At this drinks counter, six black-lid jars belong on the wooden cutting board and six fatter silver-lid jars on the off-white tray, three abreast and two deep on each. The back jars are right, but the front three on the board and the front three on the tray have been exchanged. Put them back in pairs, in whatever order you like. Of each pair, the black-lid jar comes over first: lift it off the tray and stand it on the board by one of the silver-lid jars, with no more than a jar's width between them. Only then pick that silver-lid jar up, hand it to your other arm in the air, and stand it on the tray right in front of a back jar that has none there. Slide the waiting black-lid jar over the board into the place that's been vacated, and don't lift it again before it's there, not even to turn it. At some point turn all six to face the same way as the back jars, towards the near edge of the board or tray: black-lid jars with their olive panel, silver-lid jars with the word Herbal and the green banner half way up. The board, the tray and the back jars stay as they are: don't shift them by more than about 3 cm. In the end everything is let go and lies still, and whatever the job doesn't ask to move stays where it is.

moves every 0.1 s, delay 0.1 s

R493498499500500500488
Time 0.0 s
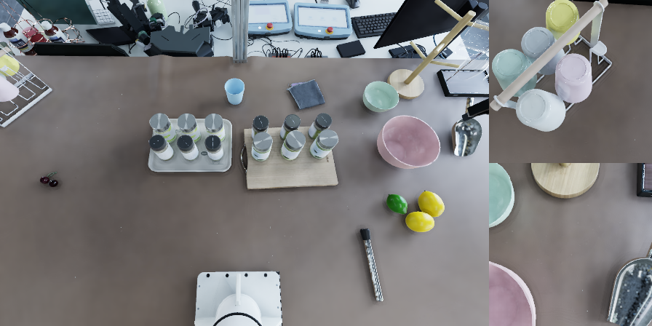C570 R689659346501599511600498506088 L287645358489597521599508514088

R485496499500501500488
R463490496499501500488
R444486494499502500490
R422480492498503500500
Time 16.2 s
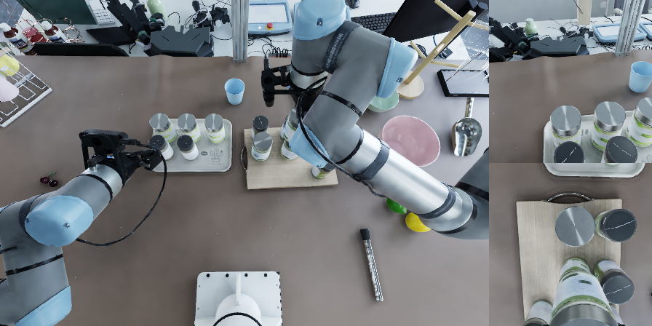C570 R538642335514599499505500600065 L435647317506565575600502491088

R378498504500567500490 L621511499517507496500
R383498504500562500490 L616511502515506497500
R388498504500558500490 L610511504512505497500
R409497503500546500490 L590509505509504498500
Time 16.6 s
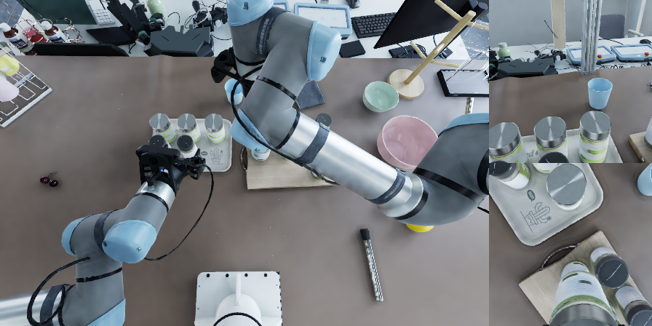C570 R510642336512599492556500583065 L464650317512553584599501485088

R428497502500535501490 L571507505507503498500
R452496501500522501490 L546504504504502499500
R470496500500513501490 L528502502
R483496500500507501490 L515501501
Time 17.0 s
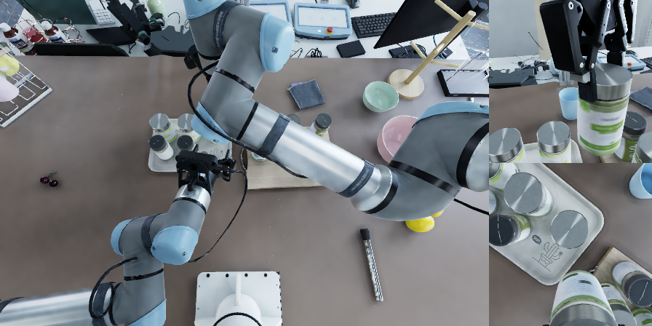C570 R491643337509599488581500559065 L483652318516548586598500482088

R490496500500503500490 L508500500
R494496499 L504500500
R496496499 L502500500
R497496499
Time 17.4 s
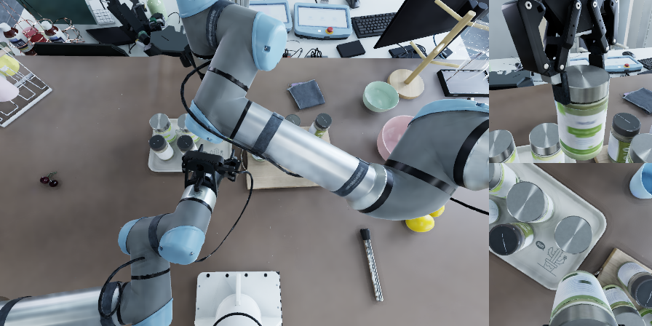C570 R489643337508599488582500557065 L485652318516547587598500482088

R499497500
R500498500
hold
hold
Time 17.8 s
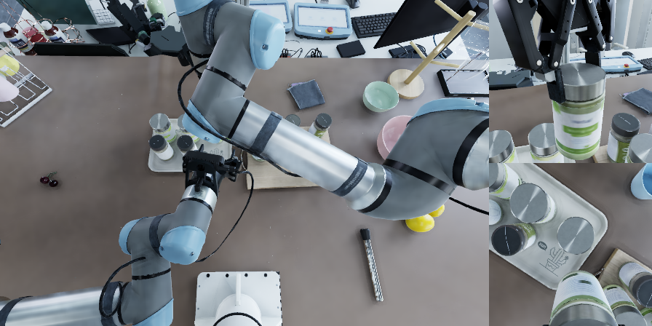C570 R488642337508599488582500557065 L485652318516547587598500482088

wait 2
L501500507
L503500513
L506501532
L510501548
L512501557
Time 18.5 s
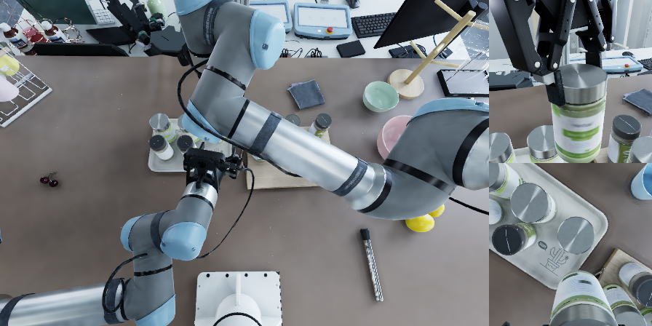C570 R488641337508599488582500557065 L486653323516547587598500482088

L512500562
L510500552
L508499542
L505499528
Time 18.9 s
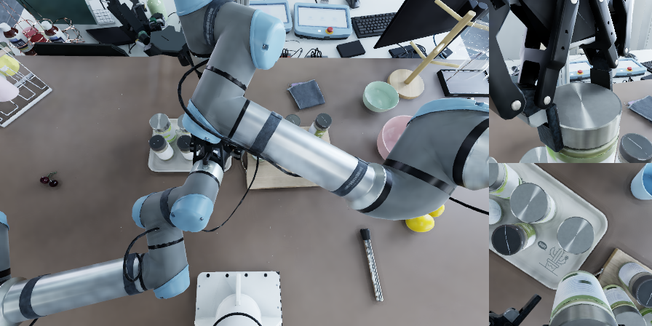C570 R489642337508599488582500557065 L488653335516547587598500482088

L503499517
L501499509500500500460
L500499505500500500460
L500500503500500500460
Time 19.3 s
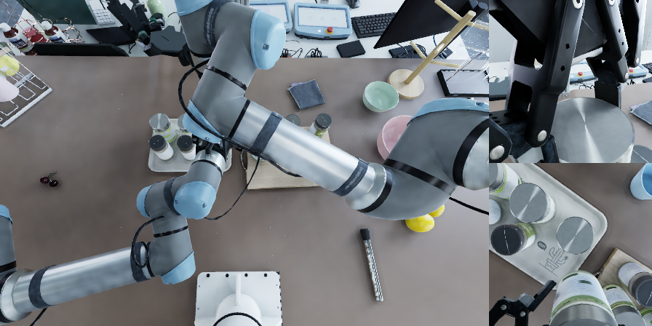C570 R489642337508599488582500557065 L489653340516547587598500482088

hold
L500500500500500500460
L499500499501500500460
L499500499501500500460
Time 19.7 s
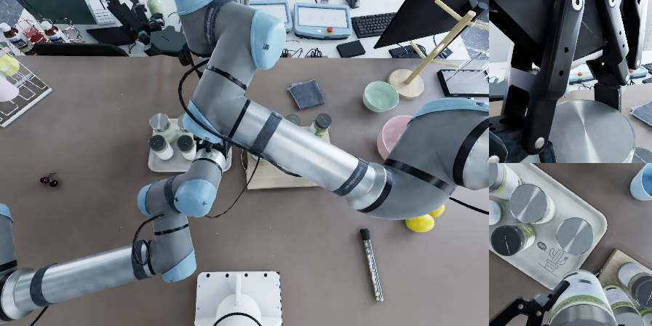C570 R489642337508599489582500557065 L490653340516547587598500482066

L499500499500500500460
hold
L499500499
L499501498
L499501498
R500500499500500500520 L498500498
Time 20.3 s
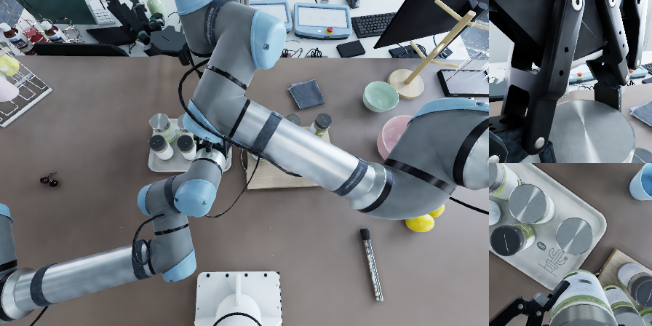C570 R489642337508599489582500557065 L490653341516547587598500481066

R500500499500500500520 L498500498
R499492500500500500520 L498500498
R499484501500500500520 L498500498
R505468505500500500515 L499500499
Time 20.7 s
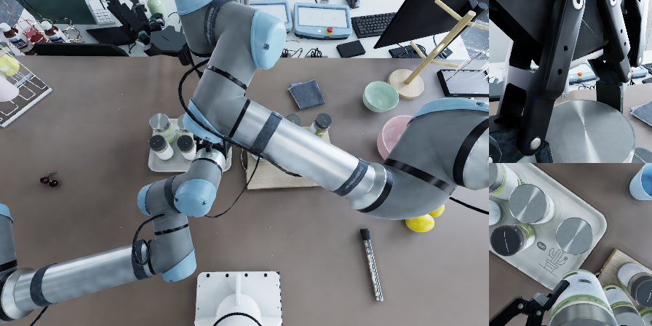C570 R489641337509599488583500557085 L490653340516547587598500481066

R510453508
R529460506 L496504495
R548471504501501501500 L492509491
R569492491503504502500 L481523480501499500490
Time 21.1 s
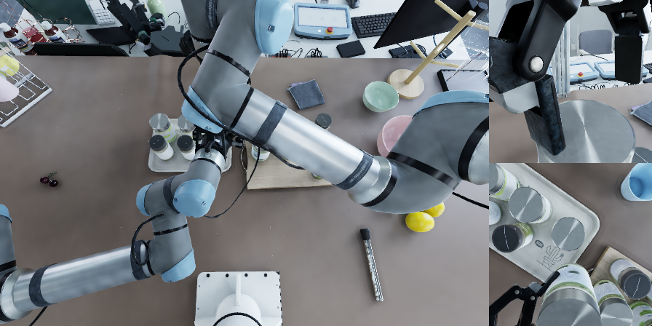C570 R492633339508599489583500556085 L489653340516547587598500482066

R587511480504508503500 L470534470
R596524468508515505500 L464553465500496500490
R601531460511520507500 L461568462500494500490
R603534455514524507460 L470580476500491500490
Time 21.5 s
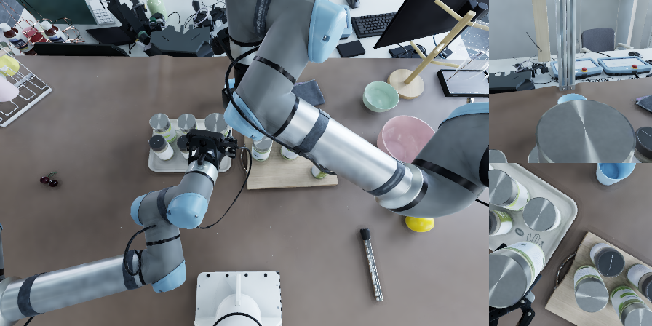C570 R511634335505599492586500551085 L483661334515547587599500483066

R603535453516527507460 L479590490500489500490
R603536450517528507460 L488580507500489500490
R603536450518529506490 L494568519500490500490
R602538449519529505461 L498550521500493500490
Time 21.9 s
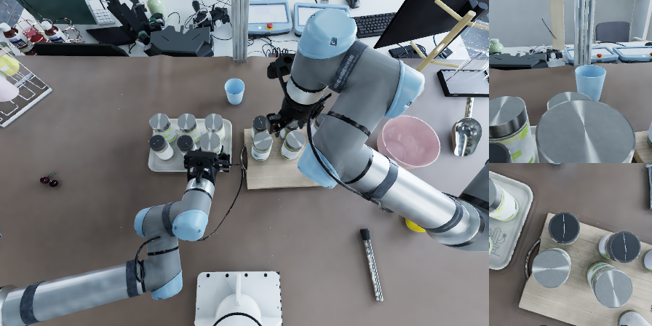C570 R536643325500600504595499531062 L477680331508547588600500491066

R600539449519529504476 L500536519500495500490
R586547449518528503486 L500522514
R573554450517526502486 L500513509
R550550459514521501500 L501507505
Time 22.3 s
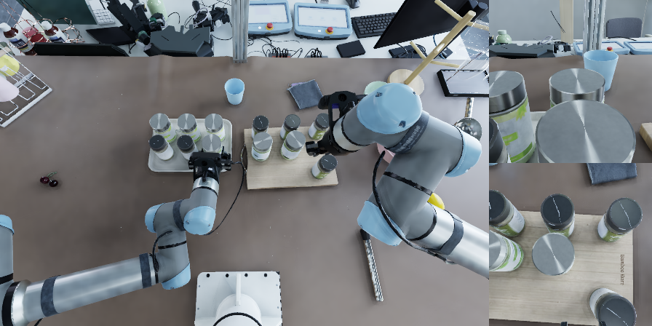C570 R560654313500598520600499508031 L476690335503547588600500496066

R532544467511517501500 L501503503
R517530479508511501500 L501501502
R508519487505506501500 L501500502
R503510493502503500500
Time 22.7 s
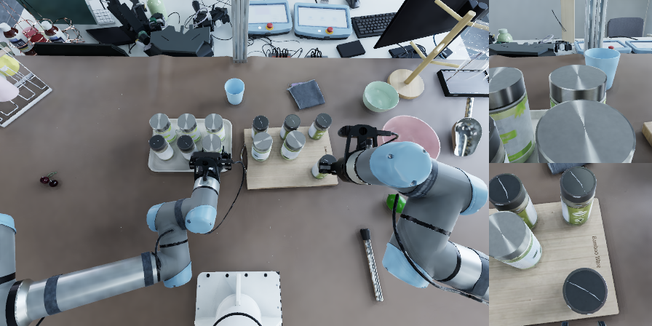C570 R570665305503596529600500492030 L476691336503547588600500497066

R500505496
R499502498
R499502498
hold
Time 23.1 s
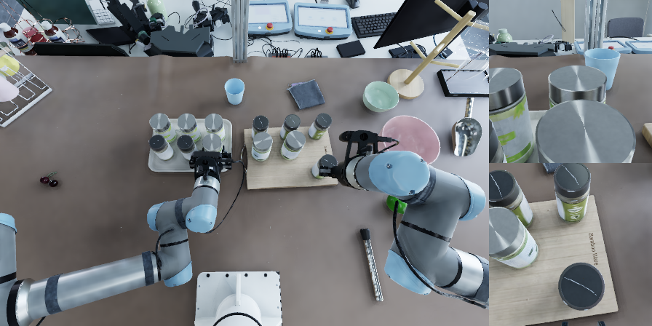C570 R570667303503595531600500490030 L476691336503547588600500497066

hold
hold
hold
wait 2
R500506500 L500500500500500500514
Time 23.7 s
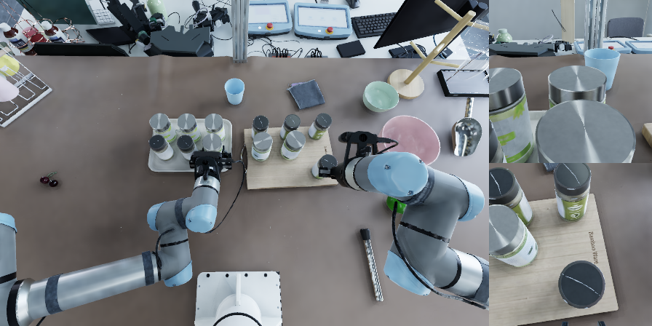C570 R570667303504595530600499490030 L476691336503547588600500497066

R500513499 L500500500500500500508
R500531499 L500499499500500500508
R500547498 L499497498500500500508
R501561499 L499494495500500500507
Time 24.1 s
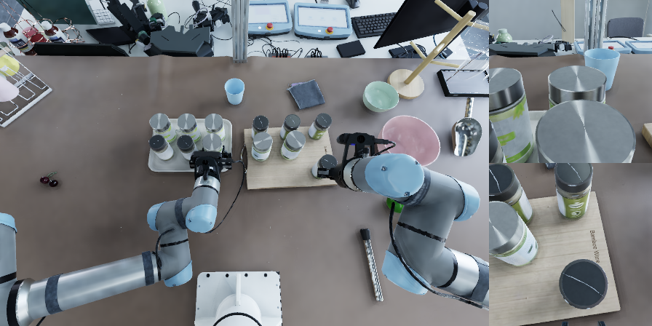C570 R570671303503595530600500490030 L477691336503547588600500497077

R501570499 L499491493
R502565504 L500485490
R503557509 L500480487
R503541518 L500473485
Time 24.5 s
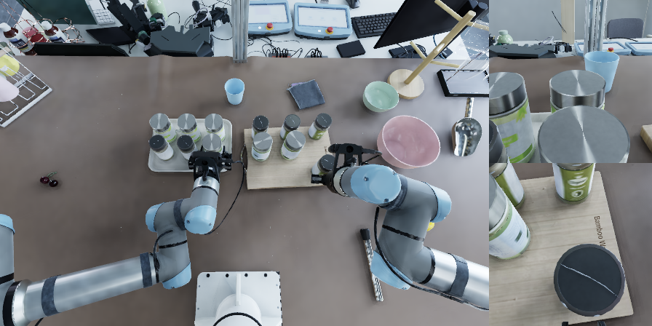C570 R570687303504595530600499490030 L476688334503547588600500497074

R502527526 L499468483
R503515533 L499461484497499500500
R504507537 L499457484495498500500
R504503539 L499454487488495500500
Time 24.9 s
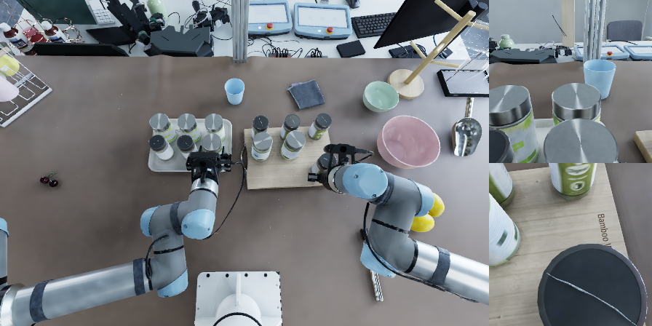C570 R571693308504595530600499490030 L476681331503548588600500497074

R504501540 L499453490481492499500
R504500540 L495455494473488499500
R504499540 L493458496467485498500
R503499536 L488464497463483496500
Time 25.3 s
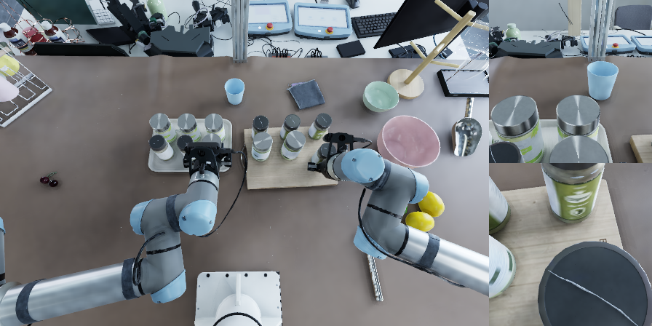C570 R572694319504595530600499490030 L476669329497562578600500504074

R503499532 L483470497460481495500
R502499523 L476477498459481493500
R501499515 L471483498459480492500
R500494505 L466491499459480490500
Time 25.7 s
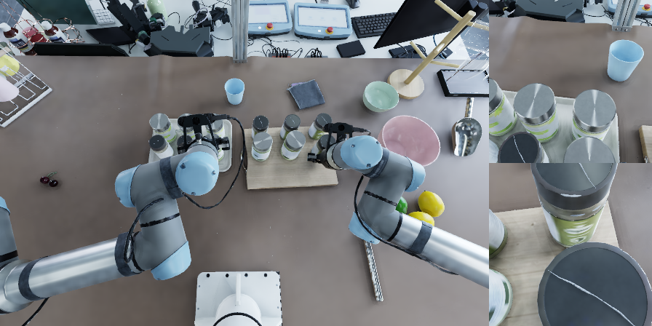C570 R572694325504595530600499490030 L471663329490584553598500519074

R500489497 L463496500459480488500
R499470489 L464501501460480486500
R499452484 L465503501460481485500
R501431485 L471503501464482485500
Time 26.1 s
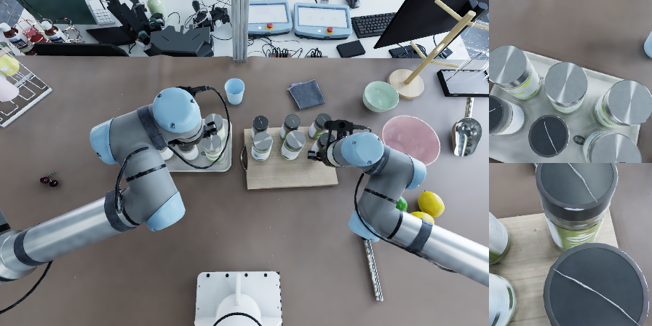C570 R572691325503595530600500490030 L464663329492597524594500533074

R501414487499500501500 L475503501467484485500
R510408496492500501540 L482502501475487487500
R519406502486500502540 L486502501481490490500
R539422515479500502540 L491501501488493493500
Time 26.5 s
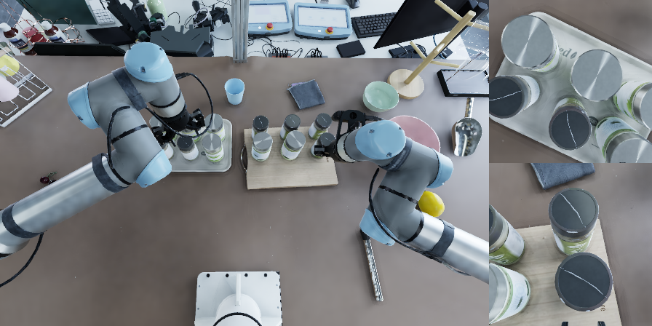C570 R572673323503596528600500490031 L457664329502600496589500545074

R555436525474500503540 L494501501493496496500
R565455532472500503540 L496501501496498498500
R570470535470500504527 L498501501
R560481530474501504518 L498501501
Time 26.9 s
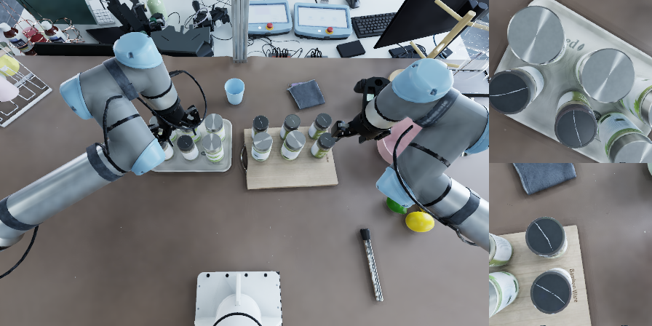C570 R584657328502600509600499491071 L456664329507599488587500549074

R548487524478501504518
R531492516485501503505
R518495509490500502500
R510497504495500501500
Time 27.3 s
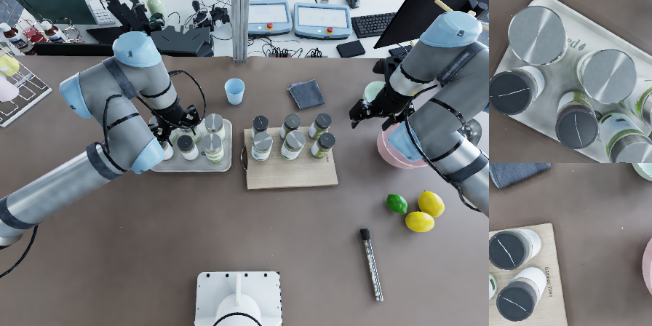C570 R596654334499599490600500490088 L456664329507599488587500549074

R505498501
R502499500
hold
hold
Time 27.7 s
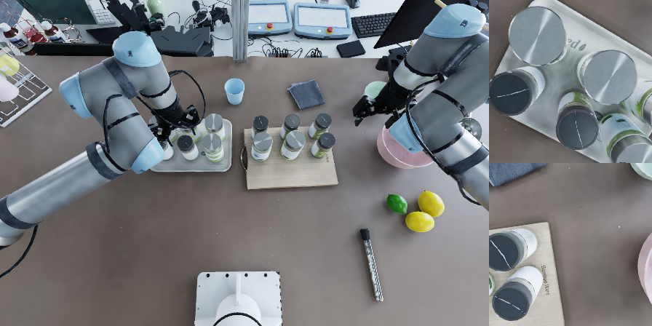C570 R598653335499599486600500491088 L455664329507599488587500549074

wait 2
R500500499500506500500 L499505502
R500500499500511500500 L498510504
R500500500500527500500 L495526509
R500501500500542500500 L493542512
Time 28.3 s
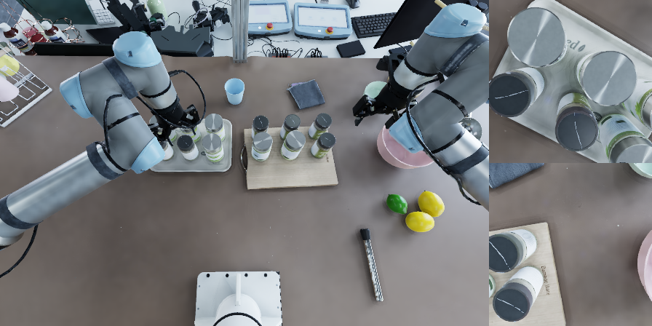C570 R598653335498599486599500485088 L455665330507599488587500549074

R500500500500560500500 L493550510
R500500500500573500500 L495554508
R500500500500582500500 L496546504
R500500500500588500500 L498537502
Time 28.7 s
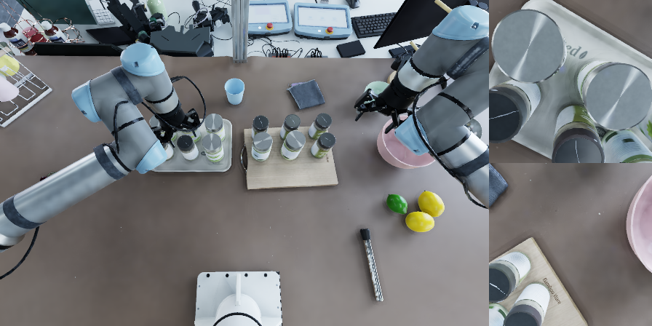C570 R598653335493599489584500446088 L454675332507599488587500549074

R500500500500592500500 L499525500
R500500501500596501500 L499516499
R500500501500600501500 L500509499500500500460
R500501501500604501500 L500505499500500500460
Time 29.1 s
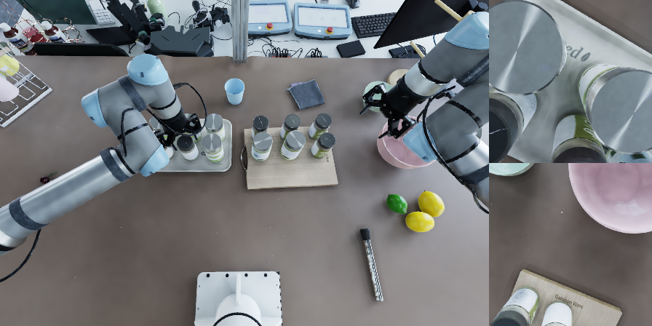C570 R598653336488599495536500407088 L454682333507599488587500549074

R500501500500603501500 L500504499500500500460
R500501500500585501500 L500503499
R500501500500567501500 L499502499500500500460
R500501500500549501500 L499502499500500500460
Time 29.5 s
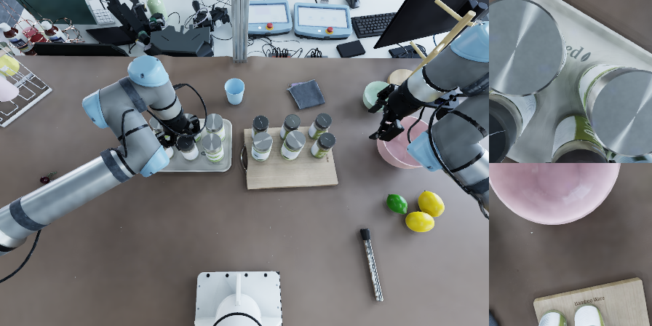C570 R598653336488599504468500405088 L454682333507599488587500549057

R500501499500531501500 L499502499500500500460
R500501499500517501500 L500502499500500501460
R500501499500508500500 L500501498
R500501499500504500500 L499501498
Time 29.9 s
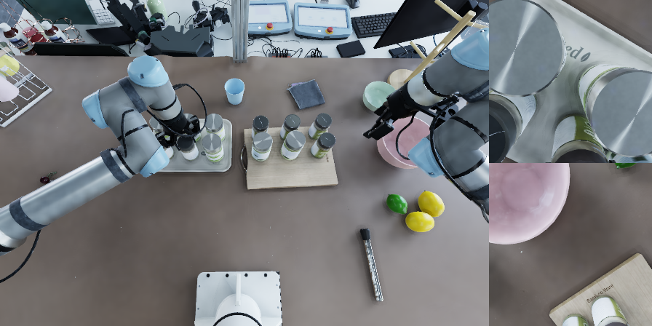C570 R598653336488599507445500416088 L454682333507599488587499549057

L499501498
L499501498
L499501499
L499501499
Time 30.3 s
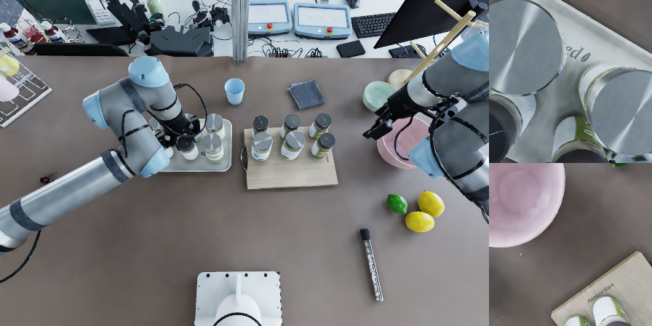C570 R598653336489599508443500418088 L454682333507599489587500549057

L499501499
L500501499
L500494499
L500487499
L499466498
L500445499
L502422500500508499490
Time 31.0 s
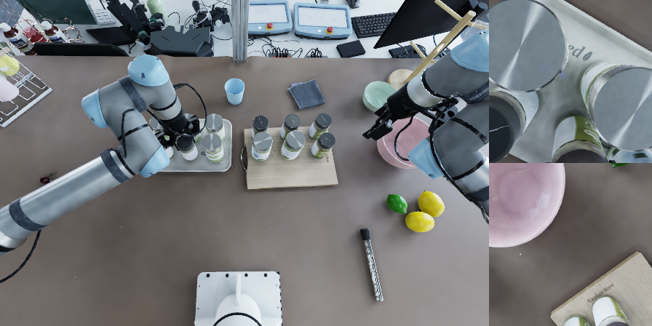C570 R598653336489599508443500418088 L453679332506599488587501549057

L505406499500515499490
L519403496500530499490
L532406492500543499490
L555425487500559500490
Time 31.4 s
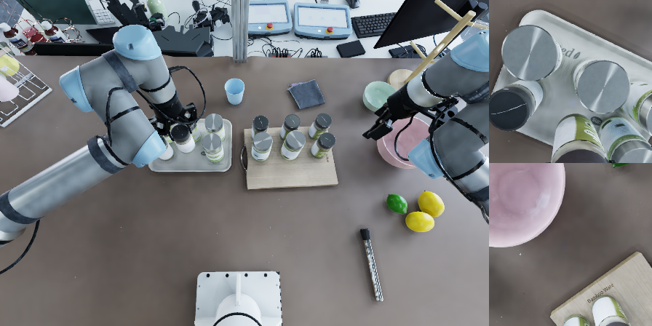C570 R598653336489599508443500418088 L455660332505599487592500539057

L573443482500571500490
L589463479500580500490
L600479476499586500490
L606488475499589500490
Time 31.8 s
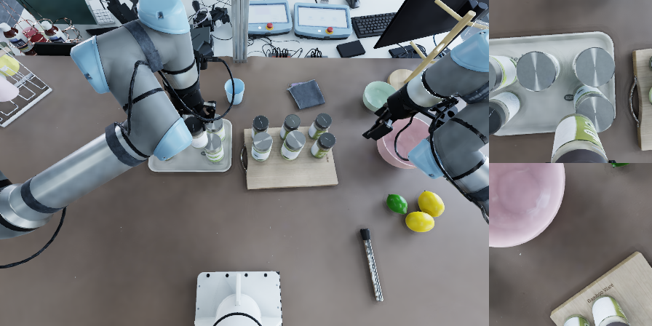C570 R598653336489599508443500418088 L470646328498599487599500485057

L609494475499590500490
L610496475500591500490
L611498475500591500490
L612498475500592500490
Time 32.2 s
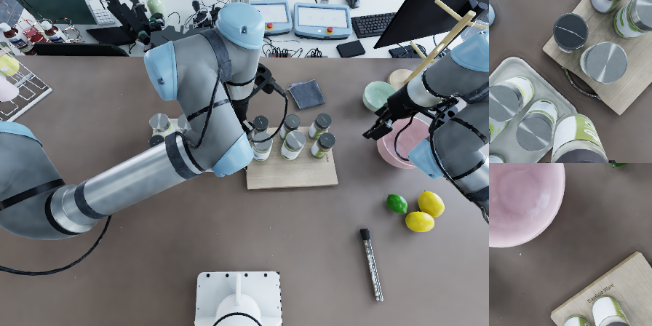C570 R598653336489599508443500418088 L499644322488599492554500416057

L612498475500592500490
L612503475500590500490
L611508475500588500490
L598526478500578500490
